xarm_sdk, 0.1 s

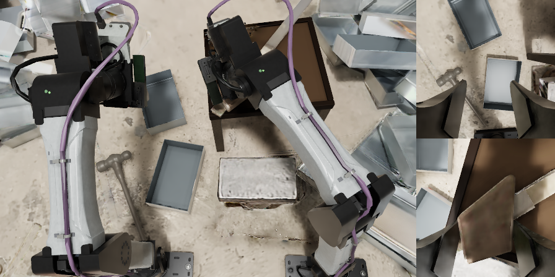R 393 18 281, 60 26 -75, 40 -92 0, 68. L 343 231 338, 65 -7 -75, -10 -100 0, 58. Camera -9 -3 884, 40 10 -91, 4 -99 -10
right.set_servo_cartesian([392.8, 17.8, 280.8, 179.8, -41.1, 23.6])
right.set_gripper_position(664)
left.set_servo_cartesian([342.9, 230.7, 338.3, 179.8, -41.0, -5.6])
left.set_gripper_position(570)

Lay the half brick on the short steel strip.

right.set_servo_cartesian([392.8, 17.8, 280.5, 180.0, -41.8, 23.3])
right.set_gripper_position(267)
left.set_gripper_position(569)
